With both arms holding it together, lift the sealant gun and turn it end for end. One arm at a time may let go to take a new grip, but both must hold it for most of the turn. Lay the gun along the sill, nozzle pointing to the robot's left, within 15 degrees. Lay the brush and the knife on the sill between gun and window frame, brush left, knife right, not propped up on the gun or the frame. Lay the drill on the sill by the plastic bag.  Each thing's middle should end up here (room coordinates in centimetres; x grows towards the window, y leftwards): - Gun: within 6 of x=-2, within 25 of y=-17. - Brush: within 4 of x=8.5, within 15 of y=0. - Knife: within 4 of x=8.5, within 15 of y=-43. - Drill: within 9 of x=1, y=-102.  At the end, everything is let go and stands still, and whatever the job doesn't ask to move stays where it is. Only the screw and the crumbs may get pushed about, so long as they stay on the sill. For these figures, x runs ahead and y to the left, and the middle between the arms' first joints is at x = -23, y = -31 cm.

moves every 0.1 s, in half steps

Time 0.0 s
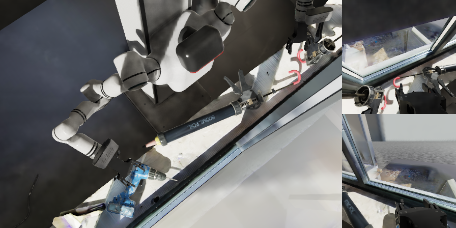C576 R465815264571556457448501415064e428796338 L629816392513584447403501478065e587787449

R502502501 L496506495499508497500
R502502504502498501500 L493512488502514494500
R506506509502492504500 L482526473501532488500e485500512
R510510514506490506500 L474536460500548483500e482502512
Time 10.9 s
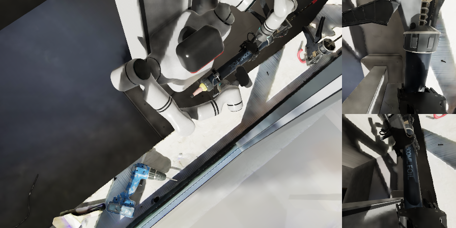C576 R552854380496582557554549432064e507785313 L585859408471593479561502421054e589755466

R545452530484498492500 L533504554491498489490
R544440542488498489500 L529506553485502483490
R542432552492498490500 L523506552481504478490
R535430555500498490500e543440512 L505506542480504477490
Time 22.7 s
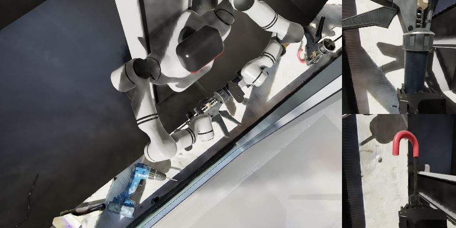C576 R520861330493594533442469575008e486757281 L580860375508595530440481578054e605783393

R494548462496508499492e462554503 L511540437488508492490
R491544484500506500492 L501542469494504498490
R492532497 L498534489
R497522498501502498493 L501524491496500502490
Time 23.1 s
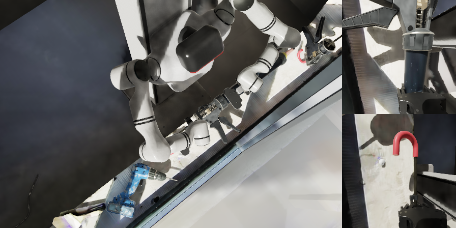C576 R520868327495594533444470577008e481765282 L580867371510596528442483580054e603785390

R498514499e487524505 L503516492
R498510496e487524505 L504512491
R497506498 L502508489
R498504496 L502508489
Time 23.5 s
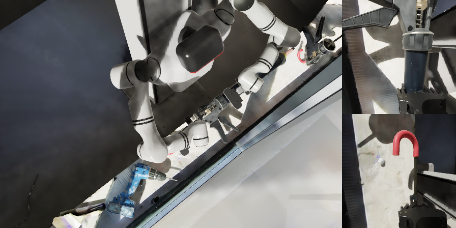C576 R520869328496594534444470577008e479768283 L580868371510596528442483580054e603785391

R496504495 L502508489
R496502495 L501506488
R496502495 L501506488
R496502495 L501506488
R496502495 L501506488
R496502495 L502506489
R496500495 L502506489
R496500495 L502506489
R498500496 L502506489
R498500496 L502506489
R498500496 L502506489
R498500496 L502506489
R498500496 L502506489
R497500498501500503528 L502506489497500501514
R497500498501500503528 L502506489497500501511
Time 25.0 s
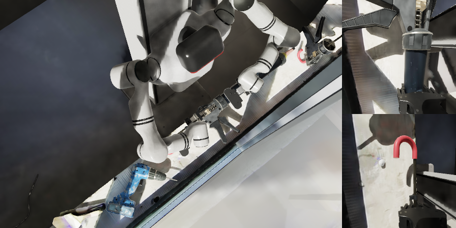C576 R519870327494594533445469577021e479768283 L581869372510595528442482580058e603785391

R502500501500500500522 L501502488497500501509
R504498505501500498505 L500502486
R503498507 L500502486
R503498507 L500502486
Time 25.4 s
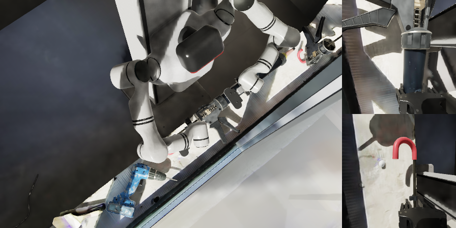C576 R519870327494594533445469577035e479768283 L581868372509595529443482580063e603785391

R504500505 L500504486
R504500505 L501504484
R504500505 L501504484
R504500505 L500502486
R502500504 L498502484
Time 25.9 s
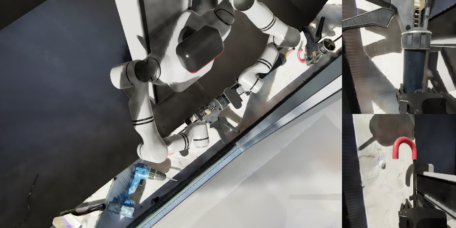C576 R519870327494594533445470578035e479768283 L581868372509595529443481580063e603785391

R502500504 L500504483
R502500504 L501504484
R502500504 L501502484
R502500504 L500502483
R501498506 L500502483
R501498506 L501502484
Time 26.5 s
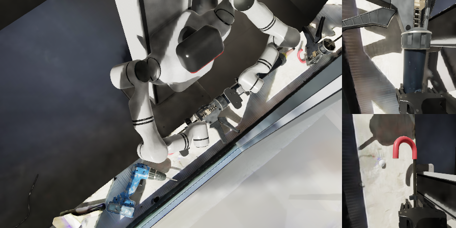C576 R519870327495594533445470577035e479768283 L581869372509595529443481580063e603785391

L501502484
L501502484
L501504484
L501504484
L501502488
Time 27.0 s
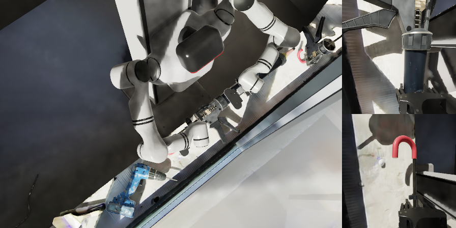C576 R519869327495594533444469577035e479768283 L581869371509595528443482580063e603785391

L500502490
L500502490
R501494498 L503500485
R499488497 L506500480
R500464490 L505490479
R496446485 L499480480
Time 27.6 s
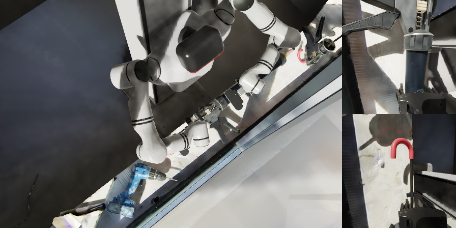C576 R519865327495594534445469577035e478765281 L581867370509596528443482580063e603784390

R476432460495498504500 L500474483
R451426440491496506500 L500472486
R427432415487496508511e440444481 L506460494
R411442403485496512511e429450488 L510448500
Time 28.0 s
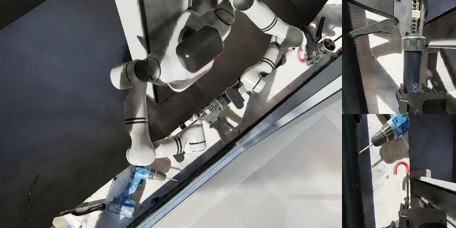C576 R509851315490595528443471577041e470754278 L581860370509596528443482580063e605781391

R397458399484498516511 L534438532499492502500
R396464401484496516505 L554434563502488504500
R393472401483496515500 L573454600505486503500e563438607
R390480402483498515500 L574476613502486504500e552434634
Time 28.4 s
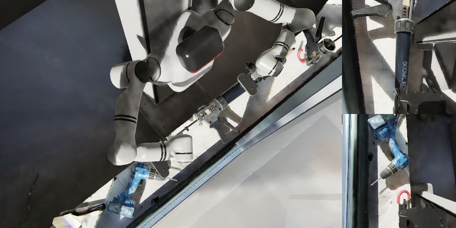C576 R489844296480596517442474578049e457745278 L591849385504595530439478576063e613773404

R386488401483498515500e433480513 L565496604501486503500
R385492403480498515500e436488517 L553506586500486500500
R384494407479498517500 L533508554498490499500
R385492405479498517500 L524506533498494499500
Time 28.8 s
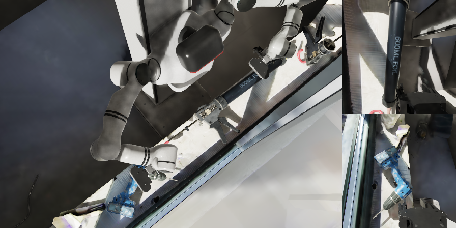C576 R467843277470595503442479579049e446741281 L599849401501595532435476572063e616766423

R386496404478500519500 L512506508
R385500405478500519500 L507504497
R387508407478498521500e468518512 L504504491
R385514405477500523500e474532509 L504502491
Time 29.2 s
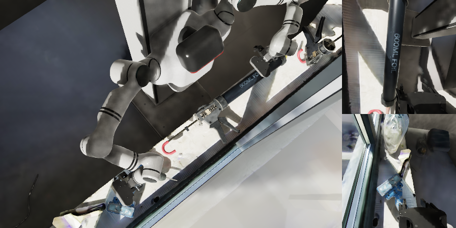C576 R445843256457589488444484581049e440741283 L600849402500595532435476572063e616765425

R391522414480500523500 L504502491
R395524417480500523500 L504502491
R413522429484500520500 L504502491
R428522442486500517500 L504502491
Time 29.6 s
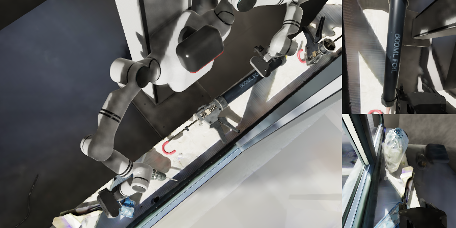C576 R425847240444579476446487583049e439747283 L600849402500595532434476572063e616765425

R455516463490500510500e498538503 L503502495
R470512480496500507500e495530504 L502502497
R485506494
R493502500
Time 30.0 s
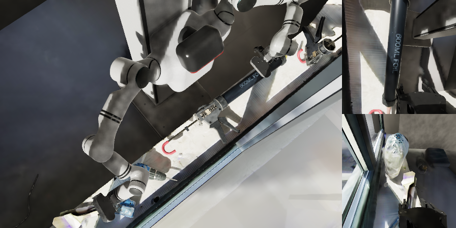C576 R420849236441576473447488584049e438752284 L601850402501595531434477572063e616765425

hold
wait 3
R493508496
R488514492
R477532484502500501500
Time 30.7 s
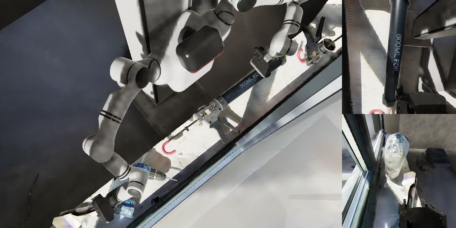C576 R418851234441576473447488584049e439754284 L601850401501595531434477572063e616765426

R465546476503500502500
R458566476503500502500
R456578475503500502500
R466572486
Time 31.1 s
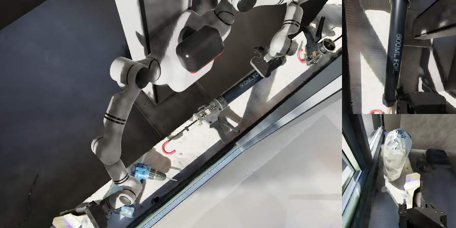C576 R409863228440575474447485583049e443765285 L601850401501595531434477572063e616765426

R480562494
R489544498
R496528499
R502516497
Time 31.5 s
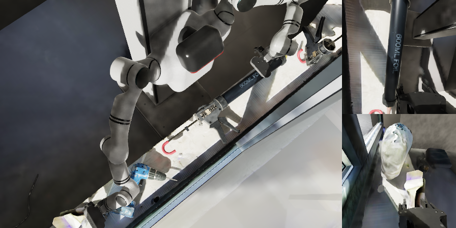C576 R406870228439576475447485583049e448773286 L601850401501595531434477572063e616765426

R504508498
R507504497500500500460
R504502498500500500460
R507502497498500499463
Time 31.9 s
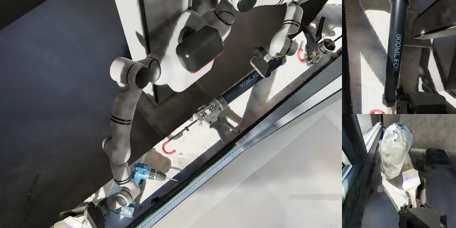C576 R406871228439575475447485583019e449774287 L601850401501595531434477572063e616765426

R506502499498500499480
R503500499501500498483
R502500501501500498483
R502500501498500499483
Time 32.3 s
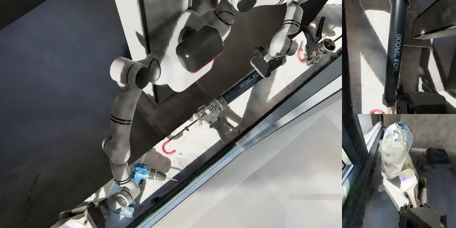C576 R407871227440576475447485583018e449774287 L601850401501595531434477572063e616765426

R502496501
R499490502
R498472503
R495456504
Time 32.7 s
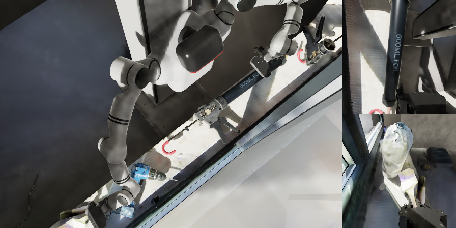C576 R408869228441576475446486583018e445770286 L601850401501595531434477572063e616765426

R491446503
R489444505
R489456505e472472503
R489468502e479486505
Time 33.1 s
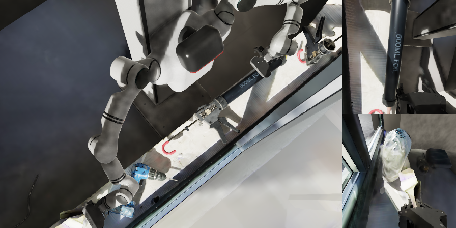C576 R408860229440576474446486583018e440763286 L601850401501595531434477572063e616765426

R491486503
R494492501
R498496499
hold
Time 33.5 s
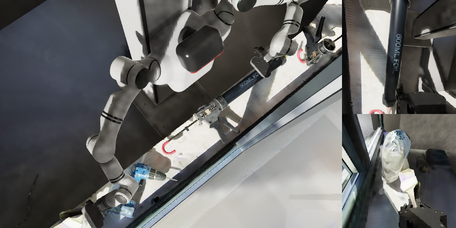C576 R407859230440576474446485583018e438762286 L601850401501595531434477572063e616765426

R498498499
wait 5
R503494502503498499490
R509488504504496498490
R527474513507486493490
R538462523511478491490
